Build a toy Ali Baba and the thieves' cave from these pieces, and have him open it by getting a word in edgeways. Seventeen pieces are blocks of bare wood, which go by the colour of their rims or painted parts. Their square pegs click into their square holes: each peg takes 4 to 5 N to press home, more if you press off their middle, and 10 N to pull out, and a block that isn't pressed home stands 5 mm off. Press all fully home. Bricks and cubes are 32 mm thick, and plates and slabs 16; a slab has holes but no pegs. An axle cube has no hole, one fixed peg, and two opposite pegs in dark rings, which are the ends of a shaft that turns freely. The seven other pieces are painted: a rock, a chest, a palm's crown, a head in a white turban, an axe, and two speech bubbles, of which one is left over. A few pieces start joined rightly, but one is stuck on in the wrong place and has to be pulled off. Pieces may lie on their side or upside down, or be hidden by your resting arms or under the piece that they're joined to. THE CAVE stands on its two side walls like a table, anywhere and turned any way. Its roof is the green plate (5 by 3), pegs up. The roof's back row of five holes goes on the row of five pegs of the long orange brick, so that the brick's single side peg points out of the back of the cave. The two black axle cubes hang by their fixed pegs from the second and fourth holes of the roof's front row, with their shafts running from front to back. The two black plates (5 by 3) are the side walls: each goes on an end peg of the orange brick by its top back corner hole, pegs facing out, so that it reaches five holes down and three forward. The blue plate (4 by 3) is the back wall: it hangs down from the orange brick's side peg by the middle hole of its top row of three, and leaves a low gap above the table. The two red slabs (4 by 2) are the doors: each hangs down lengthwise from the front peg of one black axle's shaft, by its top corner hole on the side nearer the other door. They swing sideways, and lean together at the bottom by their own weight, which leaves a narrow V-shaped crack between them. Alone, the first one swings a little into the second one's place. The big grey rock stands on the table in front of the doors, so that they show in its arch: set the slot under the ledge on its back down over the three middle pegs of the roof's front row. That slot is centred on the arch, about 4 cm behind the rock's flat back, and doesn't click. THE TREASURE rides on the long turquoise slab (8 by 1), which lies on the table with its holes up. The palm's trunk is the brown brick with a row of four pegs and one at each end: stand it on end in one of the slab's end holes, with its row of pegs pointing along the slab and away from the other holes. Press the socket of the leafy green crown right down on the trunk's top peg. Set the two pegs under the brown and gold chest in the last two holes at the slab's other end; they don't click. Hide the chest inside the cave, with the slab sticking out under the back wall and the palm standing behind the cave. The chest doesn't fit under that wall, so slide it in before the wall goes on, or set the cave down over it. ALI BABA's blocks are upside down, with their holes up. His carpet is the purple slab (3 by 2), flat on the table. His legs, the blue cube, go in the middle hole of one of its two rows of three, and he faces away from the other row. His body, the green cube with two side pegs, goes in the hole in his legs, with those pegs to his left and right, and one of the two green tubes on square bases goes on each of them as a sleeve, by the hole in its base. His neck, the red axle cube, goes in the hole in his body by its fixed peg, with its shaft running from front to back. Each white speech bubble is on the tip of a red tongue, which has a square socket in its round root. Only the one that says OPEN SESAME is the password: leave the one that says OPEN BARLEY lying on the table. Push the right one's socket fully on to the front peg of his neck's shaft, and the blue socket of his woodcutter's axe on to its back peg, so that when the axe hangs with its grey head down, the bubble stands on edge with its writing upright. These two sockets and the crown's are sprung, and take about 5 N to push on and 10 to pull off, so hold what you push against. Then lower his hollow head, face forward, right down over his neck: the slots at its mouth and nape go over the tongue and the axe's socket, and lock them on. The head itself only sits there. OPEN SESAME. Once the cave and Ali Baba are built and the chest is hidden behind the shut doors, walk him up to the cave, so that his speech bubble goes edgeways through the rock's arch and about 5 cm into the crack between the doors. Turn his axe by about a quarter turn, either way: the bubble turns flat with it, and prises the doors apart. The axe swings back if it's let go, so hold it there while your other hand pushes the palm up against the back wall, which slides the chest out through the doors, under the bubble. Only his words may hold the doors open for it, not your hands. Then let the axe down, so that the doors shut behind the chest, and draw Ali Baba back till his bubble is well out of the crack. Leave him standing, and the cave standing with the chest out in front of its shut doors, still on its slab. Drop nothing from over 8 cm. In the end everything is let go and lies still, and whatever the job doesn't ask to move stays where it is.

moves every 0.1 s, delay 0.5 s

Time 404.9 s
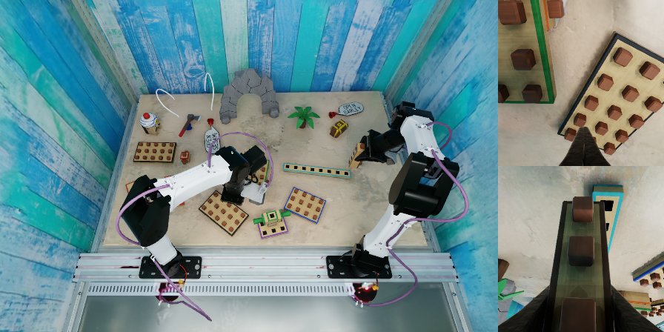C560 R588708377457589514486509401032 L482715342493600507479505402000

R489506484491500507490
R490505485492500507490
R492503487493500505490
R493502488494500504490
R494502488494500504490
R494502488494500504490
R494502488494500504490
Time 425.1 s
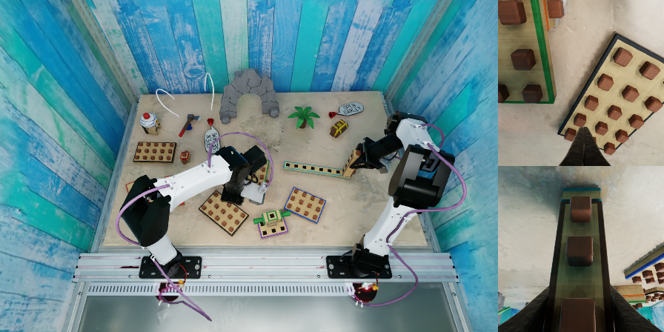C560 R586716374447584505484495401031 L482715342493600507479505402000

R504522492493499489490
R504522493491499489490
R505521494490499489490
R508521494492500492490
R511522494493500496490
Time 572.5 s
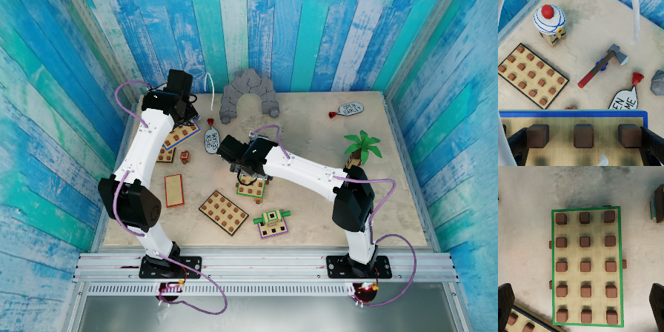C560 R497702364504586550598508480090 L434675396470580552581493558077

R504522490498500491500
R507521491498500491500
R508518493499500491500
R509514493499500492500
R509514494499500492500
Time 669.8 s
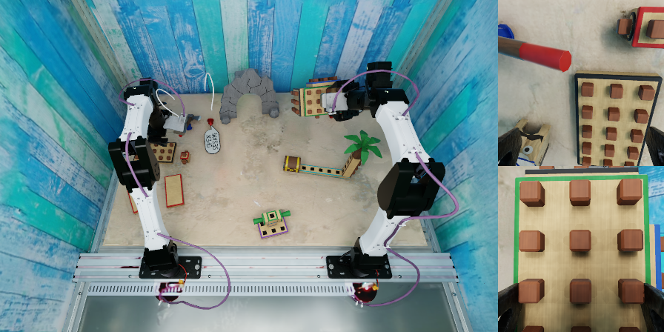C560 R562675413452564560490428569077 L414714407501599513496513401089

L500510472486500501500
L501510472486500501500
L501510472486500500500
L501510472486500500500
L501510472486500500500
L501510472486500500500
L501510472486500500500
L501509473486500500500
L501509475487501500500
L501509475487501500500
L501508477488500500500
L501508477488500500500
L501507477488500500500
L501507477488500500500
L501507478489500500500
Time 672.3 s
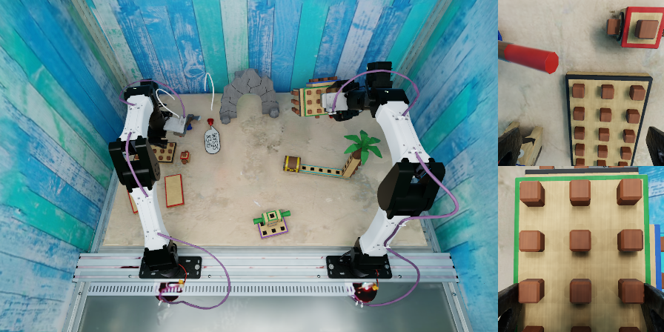C560 R562675413452564560490428569077 L414715405501600508496508400089

L502501491496500499500
L502501492496500499500
L502501492496500499500
L502501492496500499500
L502501492496500500500
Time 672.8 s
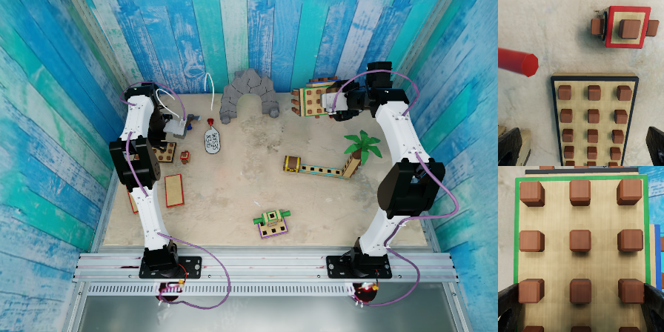C560 R562675413452564560490428569077 L414716402500600503496503400089

L501500492497500500500
L502500492497500500500
L502500492497500499500
L502500493497500499500
L502500493497500499500
L502500493497500499500
L502500492497500500500
L501500492497500500500
L502500492497500500500
L502500493497500499500
L502500492497500499500
L502500492497500499500
L502500493497500499500
L502500492497500500500
L501500492497500500500
L501500492497500500500
L502500493497500499500
L502500493497500499500
L502500492497500499500
L502500492497500499500
L502500492497500500500
L501500492497500500500
L502500492497500500500
L502500493497500499500
L502500493497500499500
L502500493497500499500
L502508491497500500500
L501516491496500500500
L501515492497500500500
L500512499
L500512503
L500512503
L499509504503500500500
L499507505503500500500
L499507504
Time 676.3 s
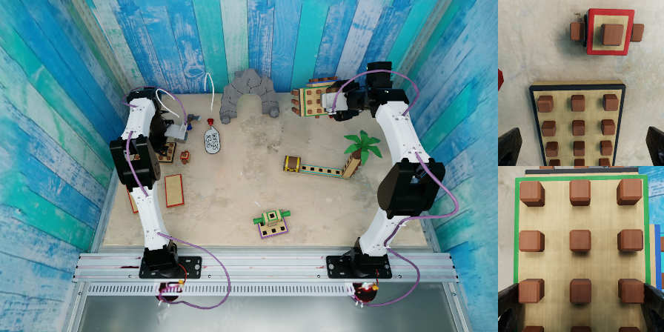C560 R562675413452564560490428569077 L414721399501600498496498400089

L499507503
L500508501
L499508502
L499506501
L499503502
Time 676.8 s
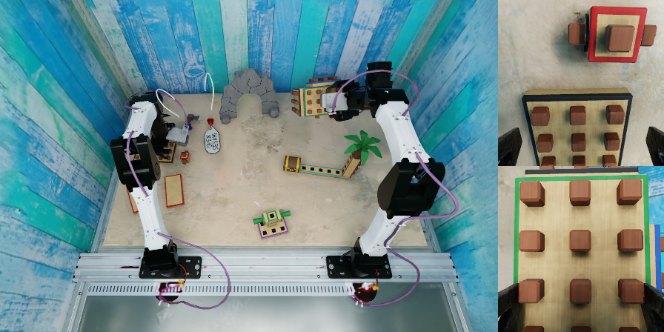C560 R562675413452564560490428569077 L414725399501600498496498400089

L499502502
L499502501
L499502501
hold
hold
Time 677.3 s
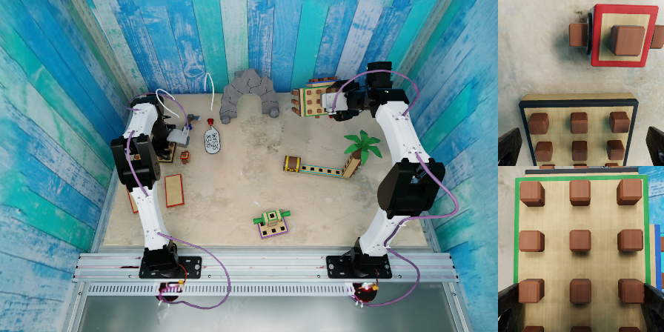C560 R562675413452564560490428569077 L414727399501600498496498400089

hold
hold
hold
hold
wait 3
L501498500
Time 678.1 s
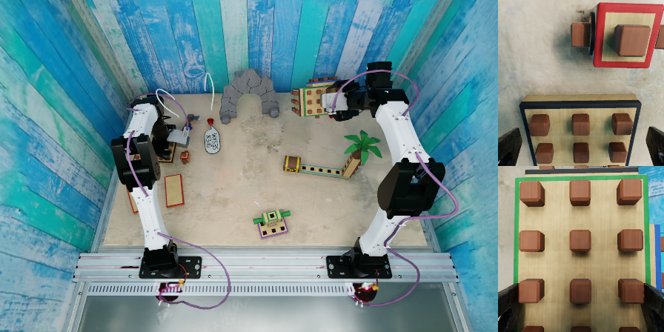C560 R562675413452564560490428569077 L414728399501600499496499400089

L500498500
L501498500
L501498500
L501498500
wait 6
L500500500
L500502500
L500504500
L500506500
L500507501
L500507501
L500506502
L500506503
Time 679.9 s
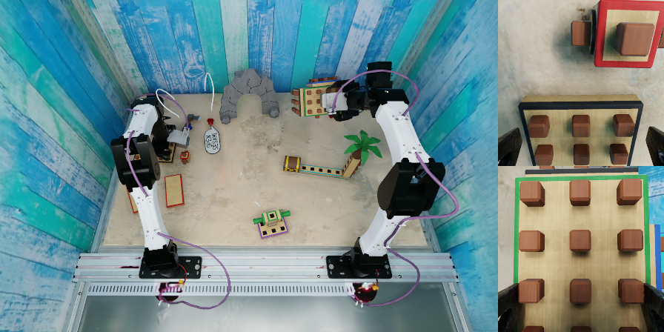C560 R562675413452564560490428569077 L414729399501600499496499400089

L500504503
L500503502
L500503501
L500503501
L500502501
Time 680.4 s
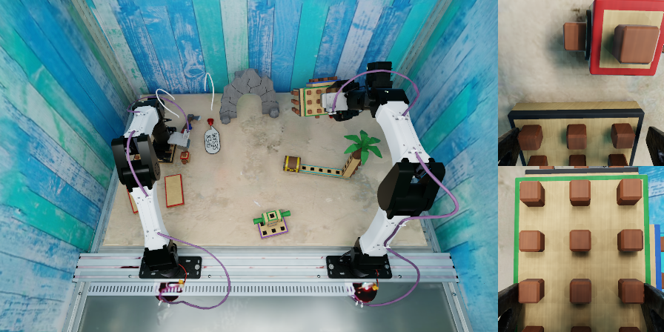C560 R562675413452564560490428569077 L414731399501600499496499400089

L500502501
L500502501
L500502501
L500502501
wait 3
L500501500500500500460
L500501500500500500460
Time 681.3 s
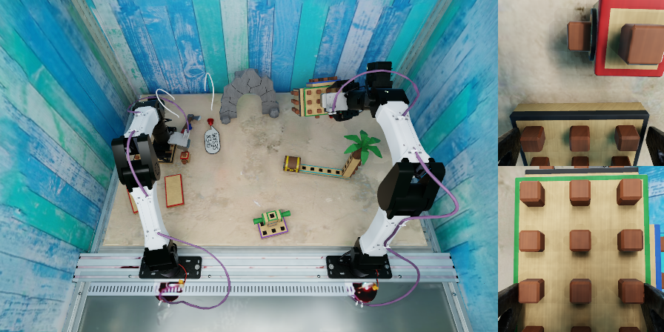C560 R562675413452564560490428569077 L414732399501600499496499400089

L501501498499500500460
L500501499499500500460
L500502499499500500460
L501502499
L501501499
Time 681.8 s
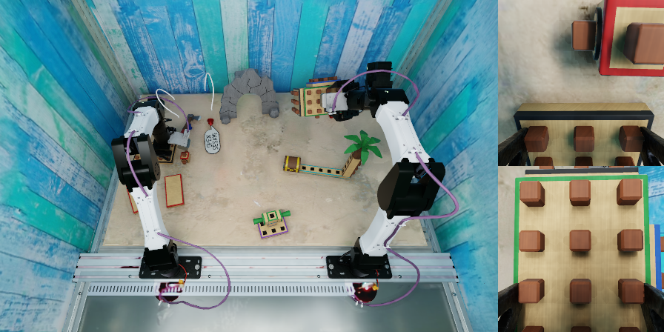C560 R562675413452564560490428569077 L414732400501600500496500400077

L501501499
L501501499
L500502499
L500501499
L500502499
L501502499
L501501499
L501501499
L500501499
L500501498
L500501499
L501501499
L501501499
L501501499
L500501499
L500501499
hold
L501501499
L501501499
L500501499
L500501499
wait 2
R495493496498502502490 L500491498
R491485492497504505490 L500481498
R486475487495508509490 L500469498
R481465482494510512490 L500458499
R475455477493513515490 L496461498505499497490
R473448475493515517490 L493469494508498493490
R474449476492517519490 L491469489513497490490
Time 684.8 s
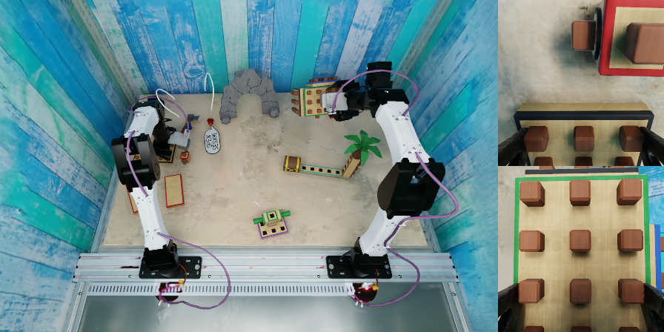C560 R562675413452564560492428569077 L414731399501600500496500400077

R476455478490518519490 L491460493521496487490
R479463481488519520490 L498447499529496487490
R481469483487520520490 L506440503533498487490
R484473485487519519490 L515438504534499487490
R485473486488519518490 L520438503534500488490
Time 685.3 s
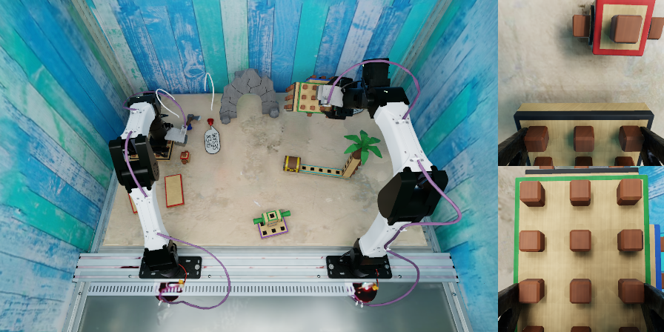C560 R553663406449561561514436576078 L412725397504600500499500400077

R490475490492516514490 L518449506528501490490
R491475491494515513490 L520449505527501491490
R491475492494515512490 L522449504527500491490
R491476494495514512490 L523449498526500490490
R490475494496514512490 L527445497527500490490
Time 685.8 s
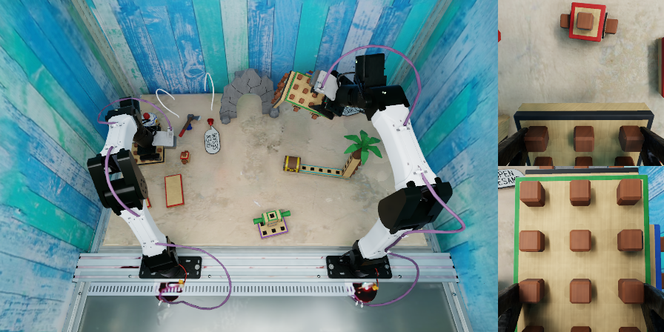C560 R545655400446559561539454579078 L411713389515596523506522403077

R491477495496514512490 L530443498528501490490
R491476496496514512490 L533444496528502490490
R491475496496514513490 L536444495528503489490
R491474497497515513490 L539444495528505489490
R491476497497515513490 L540444494527505489490
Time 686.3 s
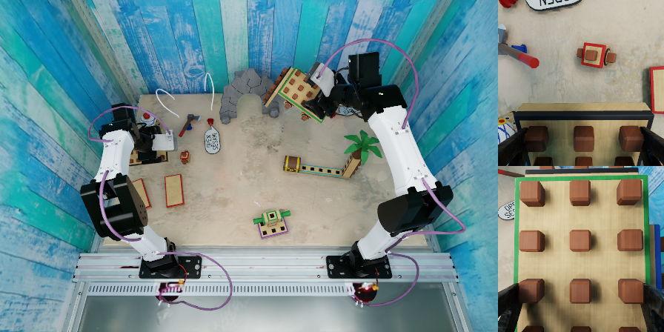C560 R540652397446558561557472577078 L418701384522588543509542410077

R495477499499512509490 L530453500523504491490
R495476500500512509490 L531453499523505490490
R494475501500513510490 L532452497524506490490
R491477501499514511490 L537449492525507489490
R489478501498515513490 L540442491528509488490
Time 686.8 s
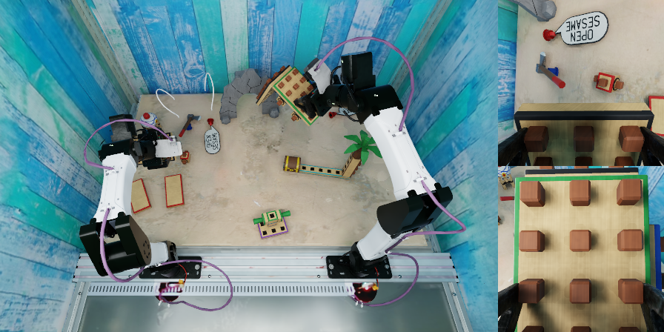C560 R535650395446557561570490571078 L427689377528575560513559421077

R488476502498516514490 L541439492529510488490
R491475504499515513490 L536443494527509488490
R489475506499517515490 L536442495528510488490
R487475508498519517490 L536439494529511487490
R483478509497521519490 L536437495529511488490
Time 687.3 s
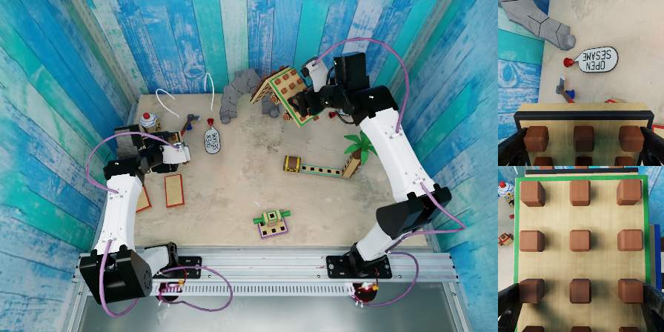C560 R531649394446557562578506563078 L437681372536562570515570430077

R481479510496521520490 L534435496529511488490
R480480513496522521490 L529438499527510489490
R481482515496523521490 L524442499526509490490
R480486517496524521490 L521450502522507492490
R478489519496524522490 L519457505519506494490
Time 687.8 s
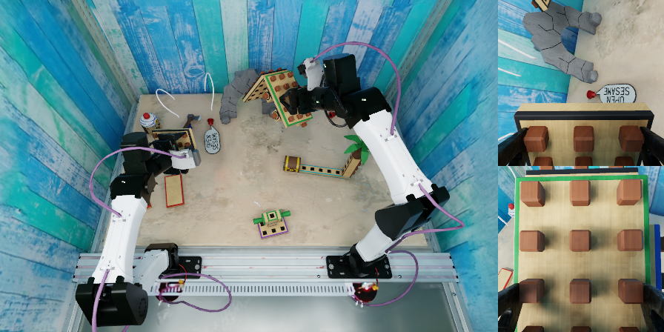C560 R525648391447557563584526548078 L449672368547544577518581443077

R477493520496524522490 L514462504516505495490
R476497521495524521490 L509466504514503496490
R476502521494525521490 L505466501514502496490
R476506520494525521490 L505465500514502496490
R475507519494525521490 L505466500514502496490
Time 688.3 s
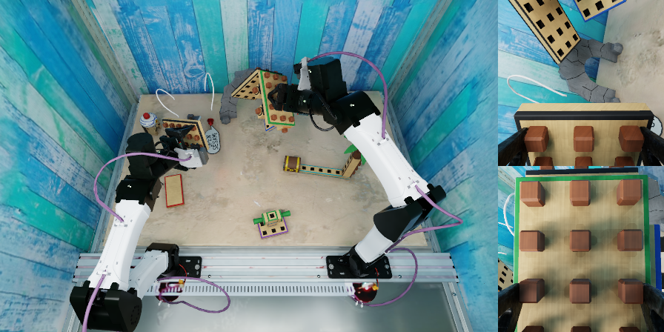C560 R515645389447553566582552524078 L458663369557527578520587455077

R476507518495526521490 L505466500513502496490
R475508517496526522490 L505467499513502496490
R476510516496526522490 L505467499513502496490
R477512515497525521490 L505467499513502496490
R479510515498524519490 L505467499513502496490
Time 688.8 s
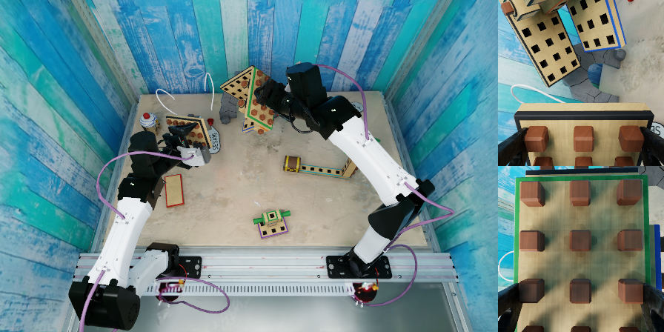C560 R506647389448550569571571502078 L459663370557526577520587456077

R487506516500521514490 L505467499513502496490
R490504515501519513490 L505467499513502496490
R493503514502518511490 L504469499513502497490
R493503513503517510490 L503472499512501498490
R492505512503515508490 L502476498510501498490
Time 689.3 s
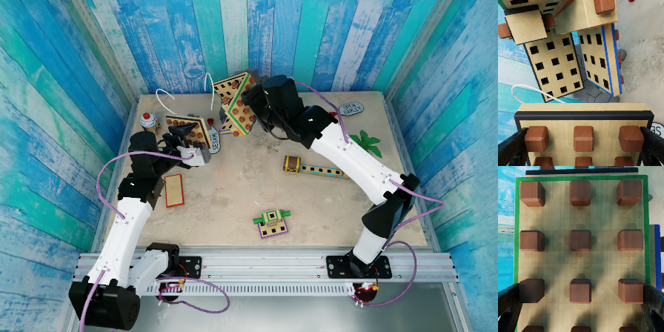C560 R495651388452548573551583479078 L459663370557526578520587456077

R492507512503514507490 L502479498508501499490
R494507512503514506490 L501481498508501499490
R494507512503514506490 L501482498507501499490
R494506511503514506490 L501482498507501499490
R496505511504513505490 L501482498507501499490
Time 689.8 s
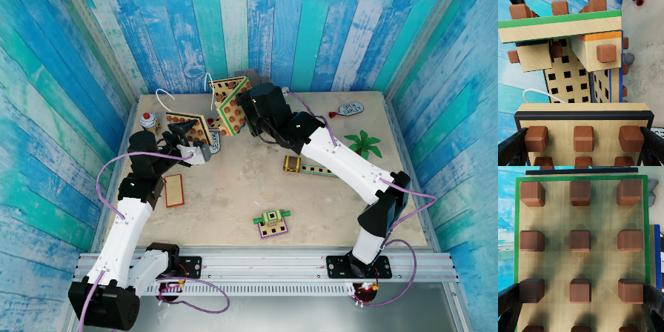C560 R490653388454545577536588469078 L460660370558522578521589460077

R498504512504511503490 L501482498507501499490
R501503512505510501490 L501482498507501499490
R502502513505510501490 L501483498507501499490
R502501513505509500490 L501486499505501499490
R501501512505509500490 L501490499504501499490
